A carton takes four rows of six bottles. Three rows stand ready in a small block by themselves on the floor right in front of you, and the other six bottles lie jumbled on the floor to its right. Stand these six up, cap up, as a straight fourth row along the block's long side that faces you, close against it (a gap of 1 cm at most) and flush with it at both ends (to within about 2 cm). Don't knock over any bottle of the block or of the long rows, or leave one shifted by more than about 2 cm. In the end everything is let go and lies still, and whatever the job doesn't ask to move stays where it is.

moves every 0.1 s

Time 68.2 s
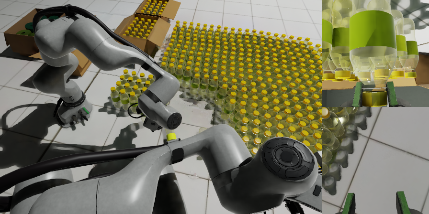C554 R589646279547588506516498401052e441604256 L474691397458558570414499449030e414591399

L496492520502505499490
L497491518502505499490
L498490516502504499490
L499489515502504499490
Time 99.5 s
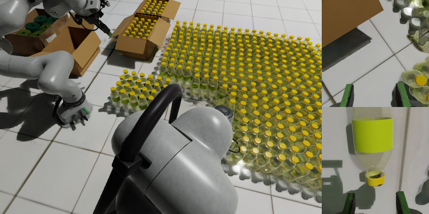C554 R555719339500600500599500483052e503574273 L423646490534588534569501427052e292628434

R501530501
R501531500
R502539498
R504542499
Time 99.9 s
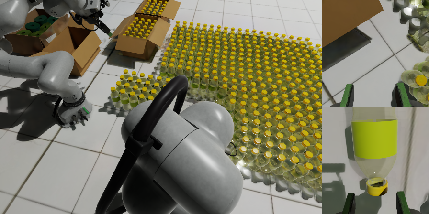C554 R555725339501600503598500483052e506574280 L423646490534588534569501427052e292628434

R504540501
R503536501
R504527501
R506519502
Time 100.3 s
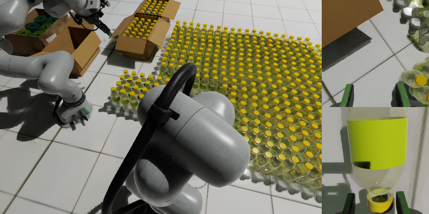C554 R554734338500600502598500483052e512575290 L423646490534588534569501427052e292628434

R507512504498500500460
R507508504499500500460
R506505505499500500460
R506505504499500500461
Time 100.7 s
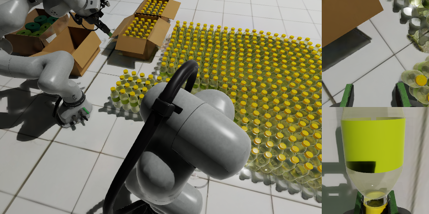C554 R554735338500600502598501482030e513575293 L423646490534588534569501427052e292628434

R505505504499500500470
R505505504498500500470
R505505504498499500470
R505505504
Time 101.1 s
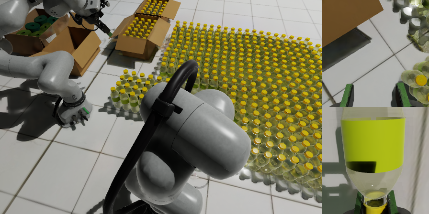C554 R554735338500600503598501482030e513575293 L423646490534588533569501427052e292628434

R505505504
R505505504
R505505504
R504497504495500500490
R503489504491500501490
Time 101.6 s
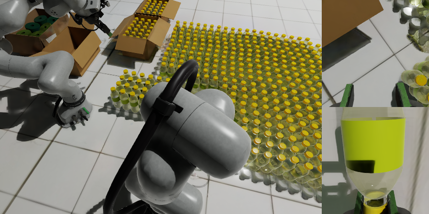C554 R555735339500600502599500483030e513575293 L423646490534588533569501427052e292628434

R500476505483503503490
R497463507478505504490
R493455510475508504490
R490452513474510504490
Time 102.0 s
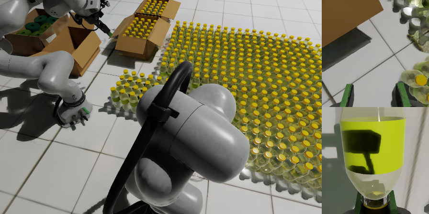C554 R554727340494598481598503481030e512575291 L423646490534588533569501427052e292628434

R489452515474512504490
R490453518474514504490
R489452521476517505490
R488451524476519505490
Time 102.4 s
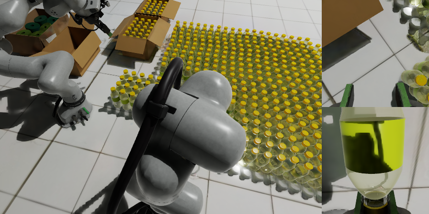C554 R550716344486592462596503471030e511575294 L423646490534588533569501427052e292628434

R486449527477521506490
R484447528477521507490
R482446530479522508490
R480446530480523508490
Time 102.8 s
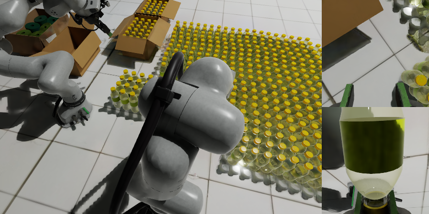C554 R544700351468580449587504451030e513578303 L423646490534588533569501427052e292628434

R478448530481524508490
R477450530481524509490
R476453529482525510490
R476456528483525510490
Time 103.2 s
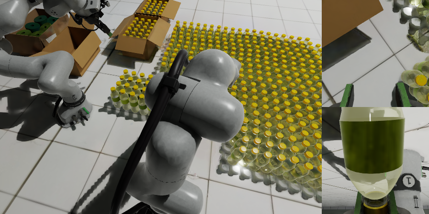C554 R535688360448567448573504432029e516581310 L423646490534588533569501427052e292628434

R478461526484526510490
R478463525485526511490
R478466523486526511490
R478468522487526512490
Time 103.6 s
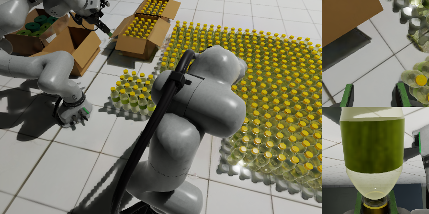C554 R527681368429555457554504416029e519583314 L423646490534588533569501427052e292628434

R479471520488526512490
R479472519489526512490
R479476516490527512490
R477478513491527513490
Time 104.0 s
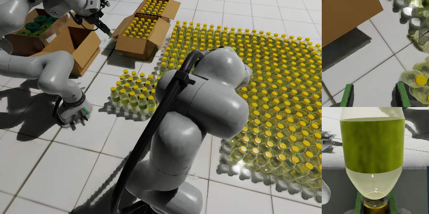C554 R521677375415545472534505406029e521584314 L423646490534588533569501427052e292628434

R476481510492527513490
R476484508493527513490
R477486508494528512490
R477487507495529511490
